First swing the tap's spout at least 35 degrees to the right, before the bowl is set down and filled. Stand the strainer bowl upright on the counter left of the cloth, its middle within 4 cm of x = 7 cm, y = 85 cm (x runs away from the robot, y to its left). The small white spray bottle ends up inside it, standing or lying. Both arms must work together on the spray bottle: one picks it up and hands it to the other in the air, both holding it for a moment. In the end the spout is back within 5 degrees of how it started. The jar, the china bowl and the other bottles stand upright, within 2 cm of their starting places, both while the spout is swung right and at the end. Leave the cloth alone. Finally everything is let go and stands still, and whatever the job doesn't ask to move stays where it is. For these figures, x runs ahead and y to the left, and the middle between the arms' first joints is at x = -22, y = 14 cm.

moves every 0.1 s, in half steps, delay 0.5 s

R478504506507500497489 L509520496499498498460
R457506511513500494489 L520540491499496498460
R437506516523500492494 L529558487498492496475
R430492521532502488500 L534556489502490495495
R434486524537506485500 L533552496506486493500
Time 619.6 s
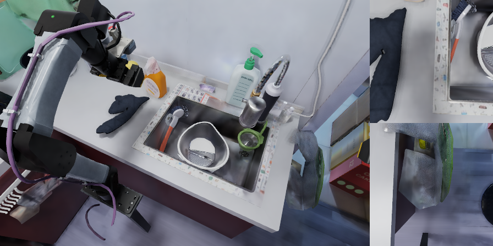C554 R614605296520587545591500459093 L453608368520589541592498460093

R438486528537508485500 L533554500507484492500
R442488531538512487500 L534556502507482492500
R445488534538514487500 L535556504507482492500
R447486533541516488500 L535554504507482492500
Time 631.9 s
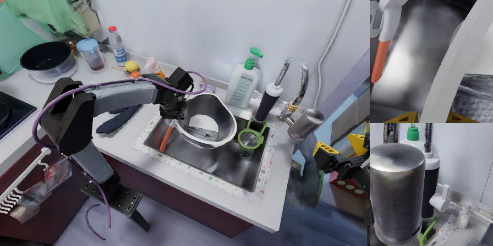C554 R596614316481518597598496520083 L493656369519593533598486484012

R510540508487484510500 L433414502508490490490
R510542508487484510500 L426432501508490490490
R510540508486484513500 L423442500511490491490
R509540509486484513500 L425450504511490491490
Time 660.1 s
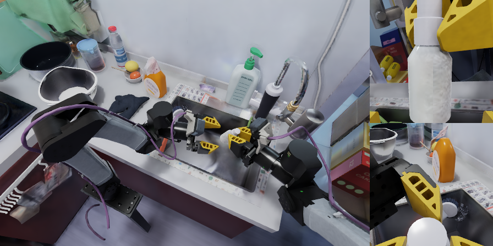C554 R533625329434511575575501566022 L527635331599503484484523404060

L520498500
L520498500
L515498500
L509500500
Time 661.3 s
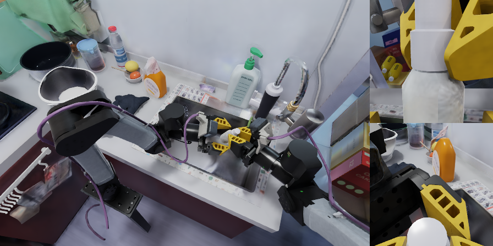C554 R533625329434511575575501566022 L535635330599503486486524404060

L501498502500500500470
L501498502500500500470
hold
hold
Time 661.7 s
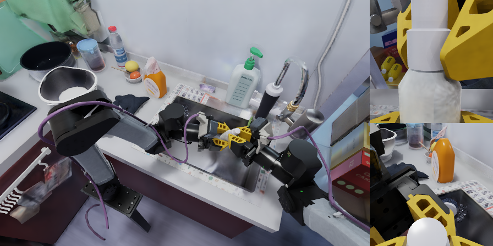C554 R533625329435511575575501566022 L535635330599503486486524404031

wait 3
R500502500500500500540
R500502500500500500540
R500502500500500500540
R500502500500500500534 L497508497
R500502500500500500528 L495512498
R500502500500500500511 L495512498
L497510497
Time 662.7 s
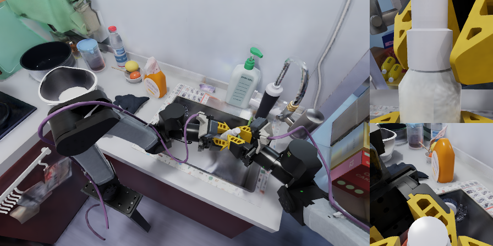C554 R533625329435511575575501566045 L535635330599502486486524404031

L496510495
L496510495
L497510497
L497510497
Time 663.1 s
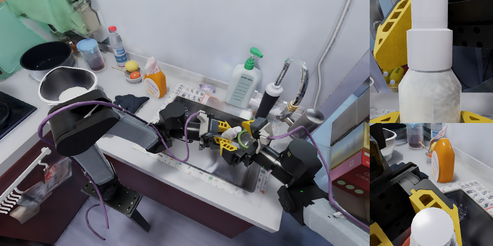C554 R533625329435511575575501566093 L535634330599502486486525404031

R507502490 L470508501
R514502483 L443504506
R521500475 L420496513500498500490
R525500464 L414476513
R530502460 L416470510502498499490
R529510458 L419476511498496505490
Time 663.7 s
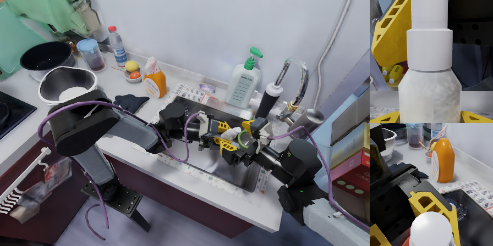C554 R533625329435511575575501566093 L535635330599503486486524404031

R526516457493496499500 L421482515492492512490
R526518457493496499500 L421494521488488517490
R526518457493496499500 L422506523484484523490
R527518459492496497500 L422514523481484526490
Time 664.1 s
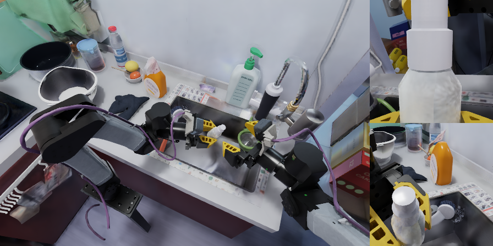C554 R535624328435509576576500565093 L525637334599505491490522403031

R525518460490498498500 L421514521481484526490
R525518460490498498500 L423506524480484524490
R526522461490500498500 L425492524484484523490
R527524463490502498500 L427484523486486522490
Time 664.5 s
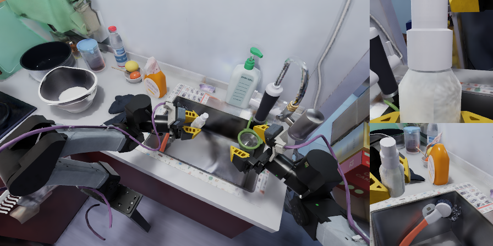C554 R540622323436508577577500564093 L510630340600507502501520402031

R528524465489502496500 L427484518487486519490
R528524465489502496500 L426486516487486519490
R529524467489504496500 L426486512486488517490
R529524467488504497500 L428480511488488517490
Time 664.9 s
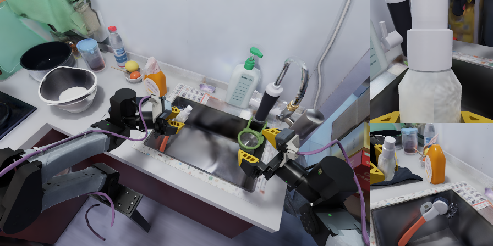C554 R545620318438508578578500562093 L496632347597519517515510402031

R529524467488506497500 L429480513488490517490
R530524469488506497500 L431484512485490516490
R528522470488506499500 L431486512484490514490
R528522470488506499500 L433486511486488513490
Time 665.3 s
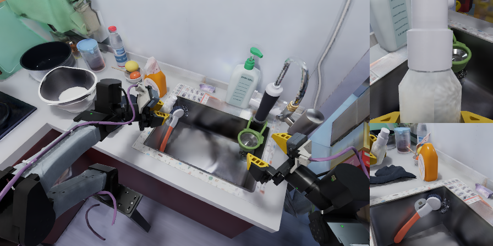C554 R550619315441508581581500559093 L483631354590532530531505405031

R526518470490506498500 L433484513488486512490
R526516470490504498500 L432480516489484514490
R526514470490504498500 L429484522489482514490
R526510470490504498500 L428488525487482515490
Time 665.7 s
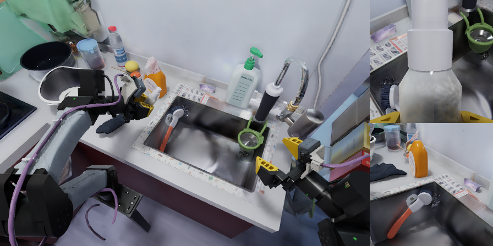C554 R556618311447510584584500554093 L469629361581543540544502410031

R524502471493504499500 L426490525486480513490
R522494470497504497500 L427490527486480513490
R522492470497504497500 L427490527486478513490
R522492470497504497500 L426490530486478513490
